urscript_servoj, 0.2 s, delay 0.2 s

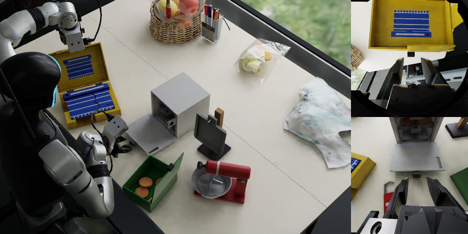R joints -21 -20 50 -32 68 33 -88, 246 -29 36, 77 -1 -64, -1 -100 1, 39. L joints -130 80 -134 26 -11 -22 -72, 305 343 172, 11 32 -94, -94 34 0, 37. Camera -203 -794 1200, 42 49 -76, 77 -64 0
servoj([-0.3737, -0.3443, 0.8751, -0.5639, 1.1916, 0.5733, -1.5291]) # right
rq_move(134) # right
servoj([-2.2692, 1.3995, -2.3420, 0.4518, -0.1901, -0.3766, -1.2492]) # left
rq_move(139) # left

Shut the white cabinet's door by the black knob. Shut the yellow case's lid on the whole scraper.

servoj([-0.3955, -0.3395, 0.8632, -0.4477, 1.1530, 0.5411, -1.4211]) # right
rq_move(138) # right
servoj([-2.1758, 1.3751, -2.3440, 0.4917, -0.1852, -0.3870, -1.1566]) # left
rq_move(137) # left
